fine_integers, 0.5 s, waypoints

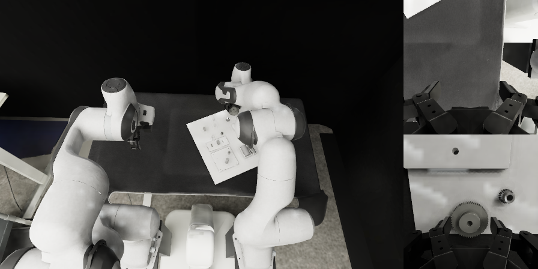R 681 -187 40, -1 0 -100, -43 90 0, 59. L 329 243 318, 1 0 -100, -100 0 -1, 85. Camera -122 -15 1177, 48 1 -88, 3 -100 1
68085,-18681,4045,6848,-30554,-34,5865,32893,24268,31796,-22127,22197,-160,8495

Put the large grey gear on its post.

68323,-18689,3823,6870,-30668,-48,5907,32894,24266,31795,-22127,22196,-160,8499
